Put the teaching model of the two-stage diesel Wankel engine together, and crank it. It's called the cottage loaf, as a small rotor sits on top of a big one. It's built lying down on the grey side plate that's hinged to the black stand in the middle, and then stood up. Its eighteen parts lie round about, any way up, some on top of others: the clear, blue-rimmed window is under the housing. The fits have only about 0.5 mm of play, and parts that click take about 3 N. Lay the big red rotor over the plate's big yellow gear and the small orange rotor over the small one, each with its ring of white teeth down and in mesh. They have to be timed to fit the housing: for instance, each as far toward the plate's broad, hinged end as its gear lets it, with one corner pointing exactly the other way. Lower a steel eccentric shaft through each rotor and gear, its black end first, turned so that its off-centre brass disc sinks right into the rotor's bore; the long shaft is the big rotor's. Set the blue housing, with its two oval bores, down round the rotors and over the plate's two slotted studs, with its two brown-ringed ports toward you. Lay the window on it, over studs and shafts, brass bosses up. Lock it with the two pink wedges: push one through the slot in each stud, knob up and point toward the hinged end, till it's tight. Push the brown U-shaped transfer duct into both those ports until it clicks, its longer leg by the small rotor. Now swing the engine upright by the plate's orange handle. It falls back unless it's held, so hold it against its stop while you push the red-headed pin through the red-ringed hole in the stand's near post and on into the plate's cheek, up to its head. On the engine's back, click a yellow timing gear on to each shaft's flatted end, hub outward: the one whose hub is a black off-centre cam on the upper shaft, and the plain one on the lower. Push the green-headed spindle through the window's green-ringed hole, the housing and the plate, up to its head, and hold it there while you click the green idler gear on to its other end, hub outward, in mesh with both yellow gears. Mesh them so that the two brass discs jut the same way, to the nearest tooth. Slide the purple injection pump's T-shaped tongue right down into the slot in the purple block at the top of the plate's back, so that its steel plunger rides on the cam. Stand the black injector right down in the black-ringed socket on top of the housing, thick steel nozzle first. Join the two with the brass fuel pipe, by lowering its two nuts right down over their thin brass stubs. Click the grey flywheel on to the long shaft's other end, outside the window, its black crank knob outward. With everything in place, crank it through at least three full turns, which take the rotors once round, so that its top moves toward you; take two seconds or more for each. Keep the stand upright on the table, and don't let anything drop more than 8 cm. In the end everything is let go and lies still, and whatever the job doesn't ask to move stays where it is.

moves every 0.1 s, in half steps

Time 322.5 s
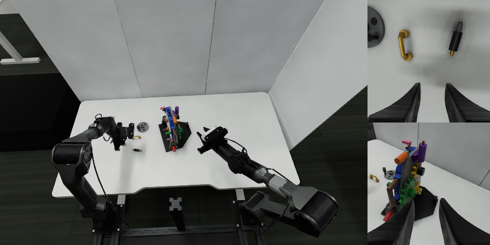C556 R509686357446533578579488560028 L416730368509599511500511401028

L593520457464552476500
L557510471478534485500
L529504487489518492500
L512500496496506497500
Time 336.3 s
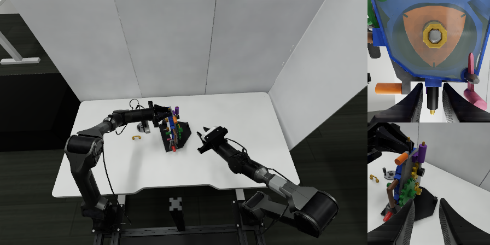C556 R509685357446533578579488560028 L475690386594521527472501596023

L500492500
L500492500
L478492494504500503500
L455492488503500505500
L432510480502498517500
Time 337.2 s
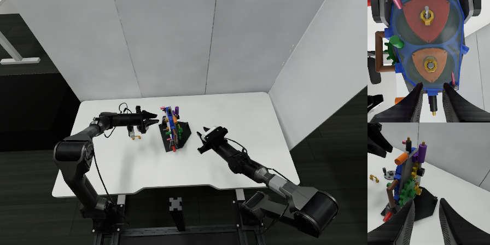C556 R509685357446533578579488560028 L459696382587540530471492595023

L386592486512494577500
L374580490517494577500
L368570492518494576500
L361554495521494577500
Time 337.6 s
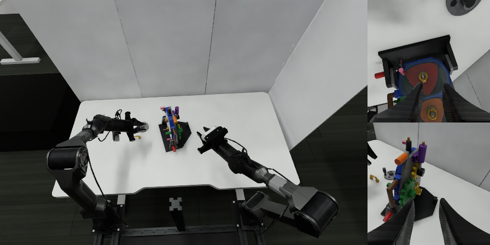C556 R509685357446533578579488560028 L437711378559572536478471593023

L356540498524496578500
L351522501528498578500
L348510505531500579500
L350490508534502580500
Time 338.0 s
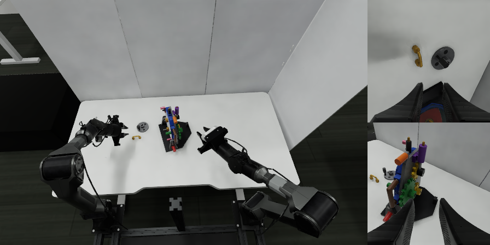C556 R509685357446533578579488560028 L418715377530584545493455589023

L353476509536506579500
L363456512538510579500
L372442512540514578500
L391426513542520577500
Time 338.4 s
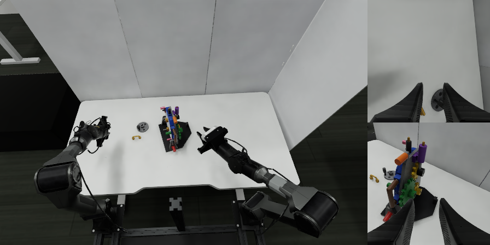C556 R509685357446533578579488560028 L396711377498580560521442579023

L405414513542522577500
L430404513542530577500
L449398511544534577500
L482396509543542575500
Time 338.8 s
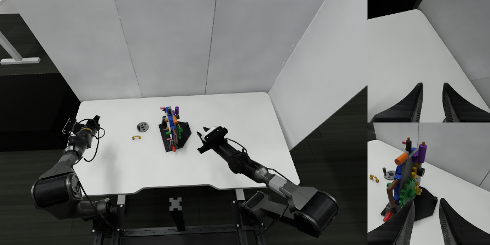C556 R509685357446533578579488560028 L383697378478558579560444557023

L507396505542550573500
R476502506497492490500 L538402495539558572500
R452506512491482480500 L561410487536562567500
R423514514486468466500 L589430475531568563500
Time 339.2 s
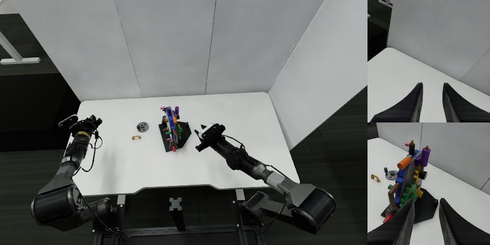C556 R505684359444536575575485564028 L387684377488534593591467524023

R404524511482458458500 L604446465527572558500
R385528505481444451500 L622472448520576555500
R370530499481432449500 L635492434514580551500
R359532492483426452500 L631514423508576544500
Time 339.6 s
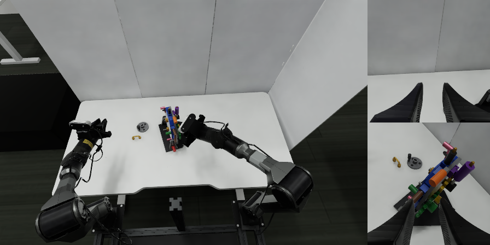C556 R486686362436557552547475585028 L405680368519525595598496481023

R355532487486424457500 L622526418502572538500
R358538490493428465494 L601532423497560529500
R360544494498432471494 L584532428496552522500
R365556502504444482500 L551520452496532514500
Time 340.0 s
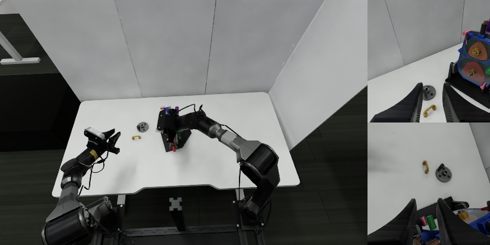C556 R465690363434570527510472595023 L419685357542530585588510453023

R370566511506456490500 L530508475498518505500
R381580523510468497500 L513500491500508500500
R387590531512478501500 L509496495
R405600538515486503500 L507496496
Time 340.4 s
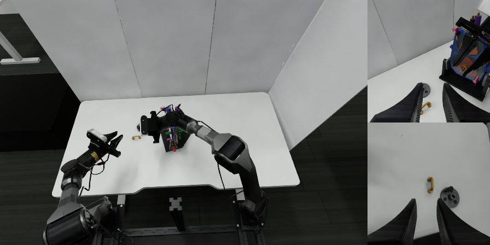C556 R443704368432571517488466593023 L422686354547532582584513447023

R415604546516494505500 L507498496
R436600546516498505500 L505498497
R450592543515500503500 L504498498
R464580535514502501500
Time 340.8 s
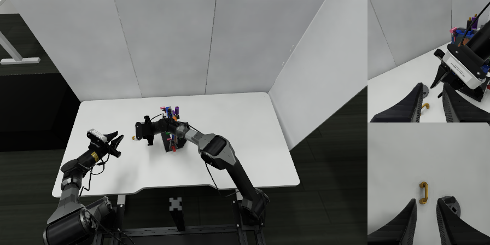C556 R433721376431569522486457589023 L423685354548532582583512446023

R472568529513502502500
R480560522510502501500
R484556520510502501500
R488536511
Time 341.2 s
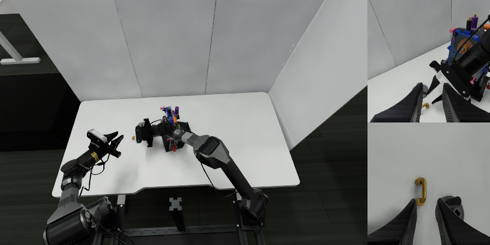C556 R431731380431567527487452587023 L423685354548532582583512446023

R493520504
R494506497
R494502497
R494504494
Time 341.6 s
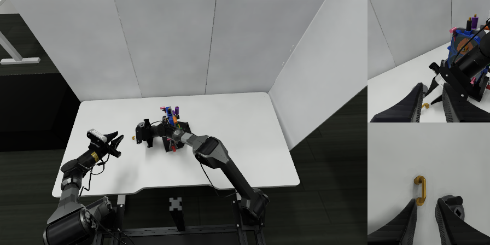C556 R431733381431567528487451586023 L423685354548532582583512446023

R494504494
R495504496
R498506496
R500504500
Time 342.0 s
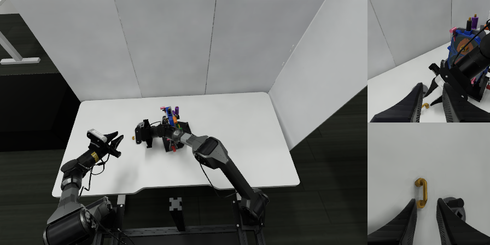C556 R430733380431566528488451586023 L423685354548532582583512446023

hold
hold
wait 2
R487512505
R477520508
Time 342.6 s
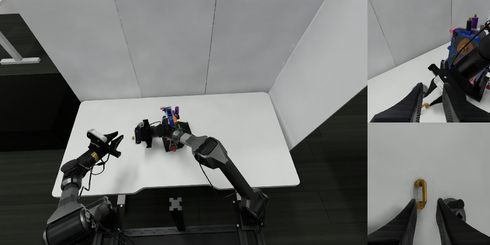C556 R429734381430566528488450586023 L423685354548532582583512446023

R476522506
R480524504
R482520501
R484518500
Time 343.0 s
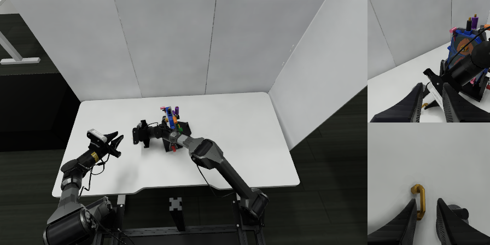C556 R426737383430565529489450586023 L423685354548532582583512446023

R486516499
R487514498
R492512498
R492512498
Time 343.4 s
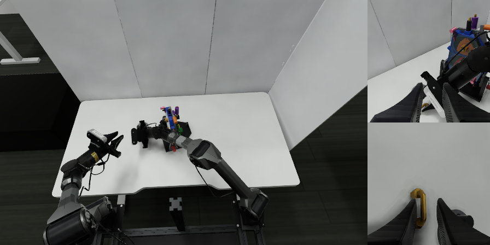C556 R423739383430565529489450586023 L423685354548532582583512446023

R490512499
R494508497
R497506495
R499504494496498497493
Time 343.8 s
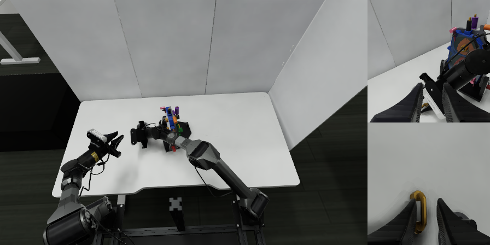C556 R422740384430566529488450586021 L423685354548532582583512446023

R500502496496498497493
R502502495
R502504495
R501502497
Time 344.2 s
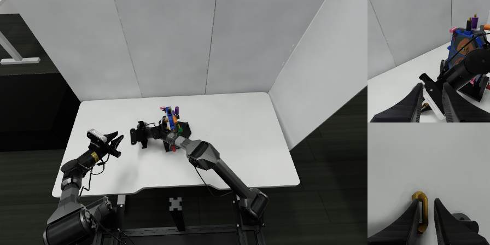C556 R422740383431566528488451586016 L423685354548532582583512446023

hold
R502500499500500500484
R500500500500500500484
R500500500500500500495
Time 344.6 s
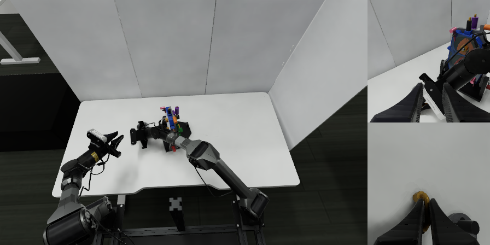C556 R422740383431567527487451586006 L423685354548532582583512446023

R500500500500500500495
R500500500500500500495
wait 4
R503478496
R505456493501498497495
R516426483502494495495
R525400475505490493495
R541386467507486492495
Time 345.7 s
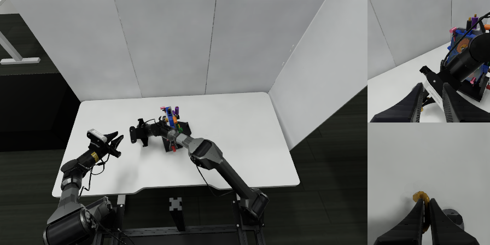C556 R425730381433569525482451586006 L423685354548532582583512446023

R553382460509484491495
R569386460510482490495
R579388464512484489495
R589390475513486491495
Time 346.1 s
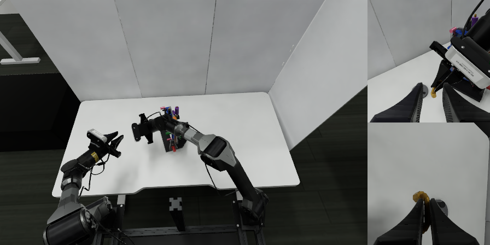C556 R435711373434572522471449581006 L423685354548532582583512446023

R594392485513490491495
R599396494512492493495
R601398498512494496495
R603400506511498499495
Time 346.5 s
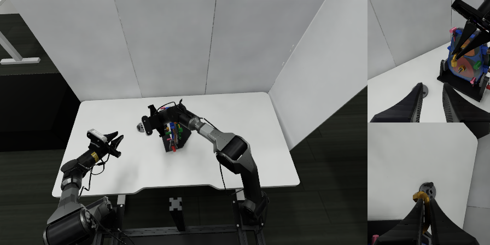C556 R450693373435572524466445576006 L423685354548532582583512446023

R603402510510500501495
R602404520506504503495
R601406527504506507495
R584426534496504509495
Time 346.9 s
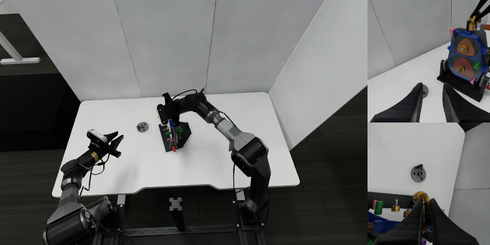C556 R467679377435571528469442575006 L423685354548532582583512446023

R563442537491502514495
R545456533489500513495
R532470526491500512495
R517486516492500507495
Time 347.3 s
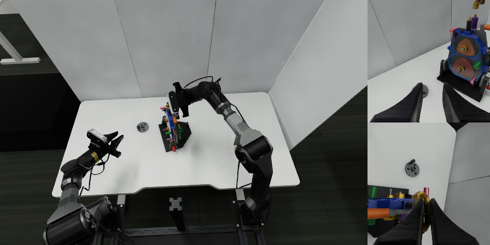C556 R476671383432568526474444578006 L423685354548532582583512446023

R509502513492498507495
R503510514490496507495
R502512517490496507495
R501512515490496507495
